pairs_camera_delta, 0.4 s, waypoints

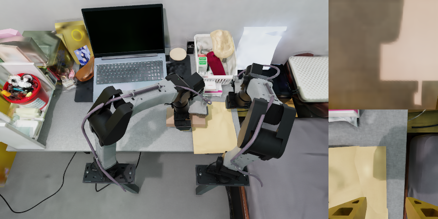R 316 -18 891, 2 28 96, 100 1 -2, 39. L 88 32 850, 22 46 86, -3 89 -46, 80. Camera 857, -2 -46 -89

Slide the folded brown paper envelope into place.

R: position x=-1 y=+14 z=+48 rotation rx=-0.5 ry=+0.1 rz=+0.0 grip=+1 | L: position x=+0 y=+1 z=+2 rotation rx=-0.1 ry=-0.2 rz=+0.1 grip=-10
